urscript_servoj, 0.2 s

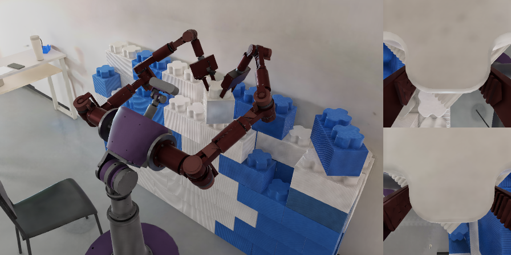R joints 76 72 -1 -54 129 97 -45, 671 -132 1168, 0 41 -91, 100 0 -1, 78. L joints -68 99 -31 -45 -101 100 25, 673 -29 1169, 0 -46 -89, -100 0 0, 55. Base. Camera -667 -1011 2030, 63 53 -56, 64 -77 0
servoj([1.3329, 1.2642, -0.0219, -0.9392, 2.2442, 1.6881, -0.7814]) # right
rq_move(40) # right
servoj([-1.1903, 1.7310, -0.5488, -0.7785, -1.7655, 1.7513, 0.4428]) # left
rq_move(102) # left
set_base([0.000, 0.000, 0.0000])

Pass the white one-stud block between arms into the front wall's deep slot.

servoj([1.3328, 1.2674, -0.0226, -0.9301, 2.2436, 1.6950, -0.7819]) # right
rq_move(150) # right
rq_move(217) # left
set_base([0.000, 0.000, 0.0001])
